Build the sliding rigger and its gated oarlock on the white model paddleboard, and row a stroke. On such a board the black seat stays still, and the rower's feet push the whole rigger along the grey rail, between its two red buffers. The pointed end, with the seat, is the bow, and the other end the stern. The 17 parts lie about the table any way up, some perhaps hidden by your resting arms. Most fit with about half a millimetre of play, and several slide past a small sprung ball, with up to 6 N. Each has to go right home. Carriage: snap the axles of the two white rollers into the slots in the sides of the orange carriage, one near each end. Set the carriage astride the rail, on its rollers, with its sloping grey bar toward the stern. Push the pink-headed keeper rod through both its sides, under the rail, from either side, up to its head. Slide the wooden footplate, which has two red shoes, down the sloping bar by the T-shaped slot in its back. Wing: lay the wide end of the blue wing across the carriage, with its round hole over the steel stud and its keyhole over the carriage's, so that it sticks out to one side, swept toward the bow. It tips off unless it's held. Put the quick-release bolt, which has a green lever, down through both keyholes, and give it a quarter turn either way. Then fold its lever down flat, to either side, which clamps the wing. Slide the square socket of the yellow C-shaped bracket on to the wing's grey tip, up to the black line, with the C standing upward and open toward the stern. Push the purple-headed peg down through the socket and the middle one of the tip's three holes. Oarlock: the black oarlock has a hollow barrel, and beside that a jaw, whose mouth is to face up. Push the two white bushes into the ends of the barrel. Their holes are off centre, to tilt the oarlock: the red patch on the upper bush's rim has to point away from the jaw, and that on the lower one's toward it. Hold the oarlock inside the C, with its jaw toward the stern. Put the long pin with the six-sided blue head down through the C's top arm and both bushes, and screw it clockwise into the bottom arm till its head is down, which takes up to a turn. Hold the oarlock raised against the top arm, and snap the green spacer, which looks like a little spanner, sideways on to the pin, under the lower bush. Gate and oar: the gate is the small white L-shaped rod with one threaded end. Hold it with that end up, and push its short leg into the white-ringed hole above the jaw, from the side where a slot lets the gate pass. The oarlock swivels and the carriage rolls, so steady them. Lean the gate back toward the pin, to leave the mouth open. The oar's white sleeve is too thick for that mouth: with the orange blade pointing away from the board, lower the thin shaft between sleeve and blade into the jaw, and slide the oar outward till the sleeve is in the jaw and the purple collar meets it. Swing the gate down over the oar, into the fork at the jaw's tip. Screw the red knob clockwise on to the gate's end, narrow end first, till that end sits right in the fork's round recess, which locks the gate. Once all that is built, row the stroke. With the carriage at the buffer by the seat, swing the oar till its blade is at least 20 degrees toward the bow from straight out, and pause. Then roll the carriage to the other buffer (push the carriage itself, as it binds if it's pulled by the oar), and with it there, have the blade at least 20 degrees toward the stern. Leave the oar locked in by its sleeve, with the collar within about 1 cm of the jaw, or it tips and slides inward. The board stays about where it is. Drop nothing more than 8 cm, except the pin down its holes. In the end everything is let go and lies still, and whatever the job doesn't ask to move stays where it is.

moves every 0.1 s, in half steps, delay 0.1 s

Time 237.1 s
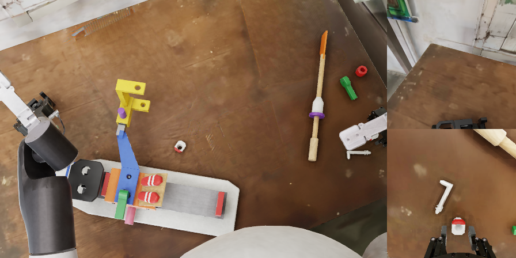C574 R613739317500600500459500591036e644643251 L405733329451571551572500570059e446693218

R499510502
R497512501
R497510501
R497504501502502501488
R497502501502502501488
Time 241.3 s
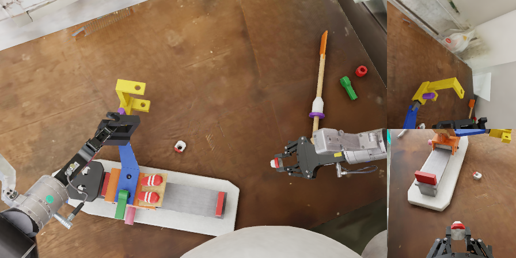C574 R547718295417555494492498600021e642653235 L464686302544547577548416523058e436694184

R442466494497504525490 L546488482511508478490
R436464494496504526490 L551484479511510477490
R442466494497504525490 L547488480509508478490e526506472
R444464495496502526490 L547484480511508478490
R440458494495502528490 L552486477511510477490
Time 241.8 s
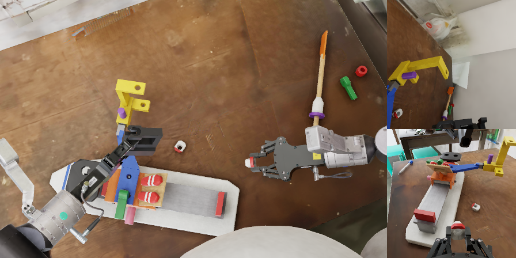C574 R530708292405532495495502600021e639660237 L477685295560529575531406512058e444697175

R451468498498504523490 L544486481510508480490
R451464498496502526490 L536490486508506484490
R443454497494502532490 L537486487509506482490e512498481
R457466500498502523490 L530488490506506485490e498494484
R459466501498502523490 L513496494502504494490
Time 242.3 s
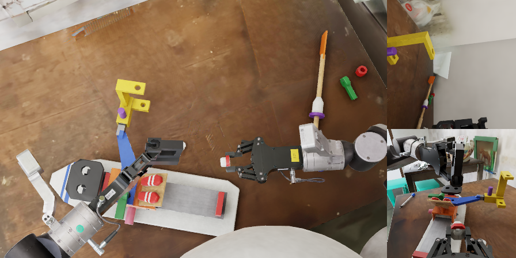C574 R519699291401511496496505600021e636668239 L486683291568515572517402504058e450697170

R454464501496502526490 L504492501
R457466500495502524490 L501490503
R465472501497502518490 L501490503e482492497
R471478502499502514490 L501490503e478492496
R476484501497502512490 L501492503
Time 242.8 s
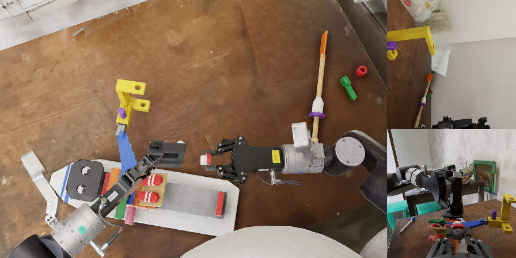C574 R509692291400492497496508600021e630677239 L487684290569514571515401504058e448696169

R480488501498502510490 L500488504
R484490502500502506490 L500486504
R490492503500502504490 L500486504
R491494501 L502486505
R488496502 L502486505e485494500
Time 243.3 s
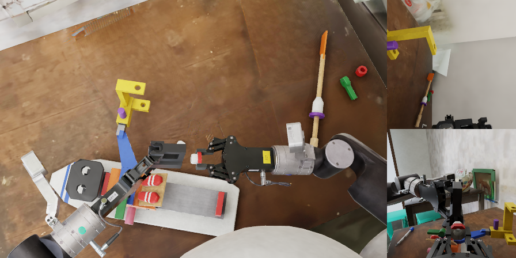C574 R504689291401486498497509600021e626681239 L487684290569514571515401505058e446696168

R487496501 L500488504e483492500
R487494501499500502490 L501488503
R492494499 L500488504
R497496501 L500486504
L500486504
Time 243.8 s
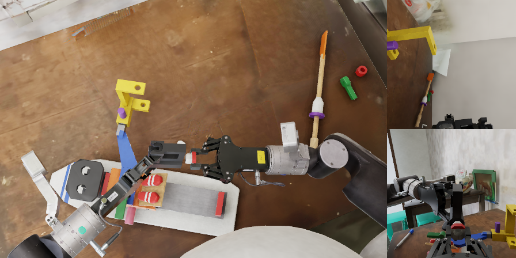C574 R502689291401485498496509599021e625683239 L487684290569514571515401505058e445695168

L502486505
L502488505
L501488503
L501486503
L501486503
L501488503
L500488504
L500488504
L501488503
L501488503
R498504499 L500488504
R497506497 L500488504
R497510497498502499490 L501488503
R497510497 L501488503
R498508495 L501488503
R499506497 L501488503
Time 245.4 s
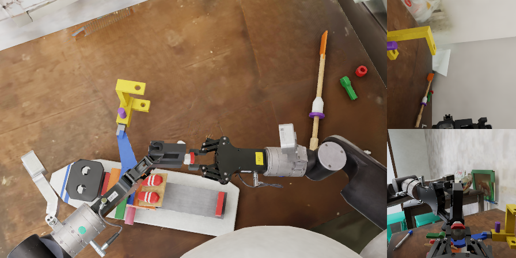C574 R501689290401485499498510599021e625683239 L487684290569514571516401504058e445695168

R501504498 L501488503
R501504498 L500490504
R500504500 L500492504
R500504500 L501496503
R501504498
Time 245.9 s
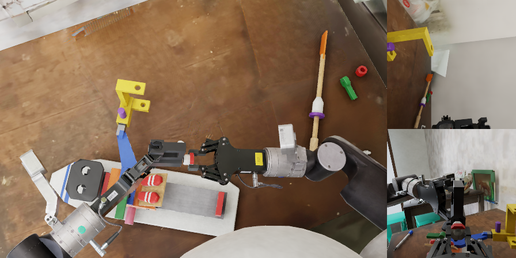C574 R501689290401485499498510599021e624683239 L487683291569513572515401503058e445695168

R501504498
R501504498
R501504498
R501504498
R500504500
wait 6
R500498500
R502496501
R501494503501502498490
R499492502
R500494500
R500494500502500501490
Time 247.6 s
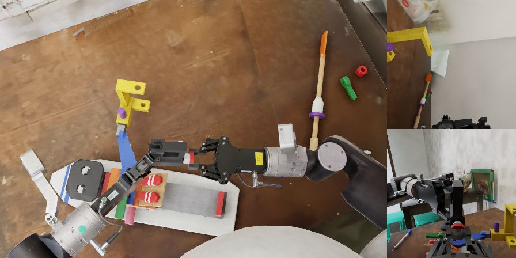C574 R501689291401486500499510600022e625683239 L487682291569513572515401503058e445695169

R498496499
R496496500
R494496500
R492496499
R492496499
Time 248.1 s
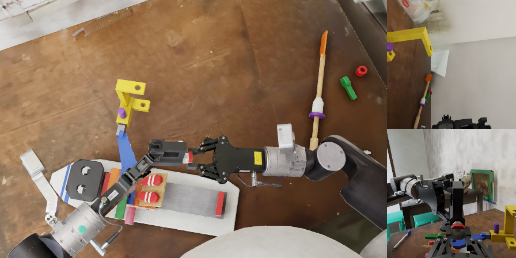C574 R500689291401486500499509600022e624684239 L487682291569513572515401503058e445695169

R494496500
R492496499
R492496499
R492498499
R493498497
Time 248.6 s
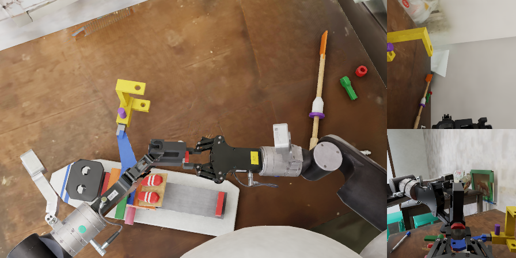C574 R498688291401486500499509600022e623685239 L487683291569513572516401503058e445695169

R494498498
R494498498
R494498498
R494498498
R494498498
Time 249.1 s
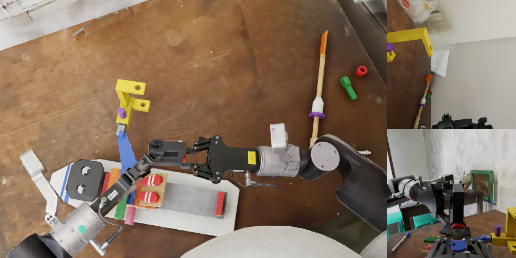C574 R497688291401485500499509600022e623685240 L487682291568513572516401503058e445695169

R497498497
R497498497
R497498497
R497498497
R499498497 L503500497
R500498496 L503500497
R500498496 L503500497
R499498497 L503500497
R497498497 L503500497
R498498495 L503500497
R500498496 L503500497
R500498496 L503500497
R499498497500500500514 L503500497
R499498497500500500509
R499498497500500500506
